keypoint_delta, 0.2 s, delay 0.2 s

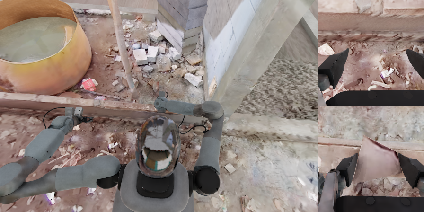R 48 1177 719, 3 87 49, 100 -1 -4, 63. L -504 1077 549, 5 82 57, 100 0 -8, 88. Camera 1540, 2 85 52, 100 -2 0

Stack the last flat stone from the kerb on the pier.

R498462501538498499459499503 L500500500505500500496500500
